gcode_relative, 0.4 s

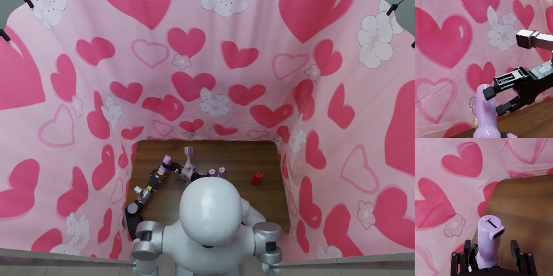R 434 235 176, 52 76 -40, 39 -63 -67, 61. L 408 282 126, 84 -52 16, -52 -85 -6, 45. Camera -90 7 1364, 51 0 -86, 1 -100 0

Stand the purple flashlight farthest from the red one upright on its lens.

T1 G91 G1 X7.9 Y10.0 Z-5.9 A0.1 B0.8 C-0.3 S53.1
T2 G91 G1 X0.4 Y-0.1 Z1.1 A0.0 B0.0 C0.0 S34.2
